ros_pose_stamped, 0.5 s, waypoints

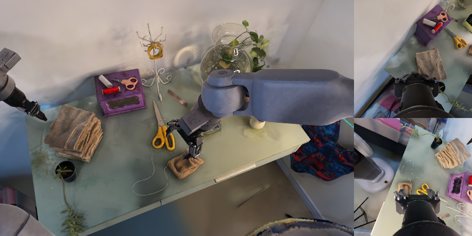R 398 88 91, 2 37 -93, 77 59 25, 82. L 497 495 114, 10 -18 -98, -51 -85 10, 0. Camera 38 94 846, 52 -2 -85, -3 -100 0
right_pose: {position: {x: 0.3983, y: 0.0883, z: 0.0912}, orientation: {x: -0.420, y: -0.888, z: -0.175, w: 0.074}}
right_gripper: {position: 0.0823}
left_pose: {position: {x: 0.4973, y: 0.4946, z: 0.1143}, orientation: {x: 0.960, y: -0.262, z: 0.074, w: 0.074}}
left_gripper: {position: 0.0000}

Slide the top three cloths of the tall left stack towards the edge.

right_pose: {position: {x: 0.4032, y: 0.1146, z: 0.0920}, orientation: {x: -0.386, y: -0.890, z: -0.236, w: 0.058}}
right_gripper: {position: 0.0878}
left_pose: {position: {x: 0.4968, y: 0.4943, z: 0.0986}, orientation: {x: 0.960, y: -0.261, z: 0.069, w: 0.076}}
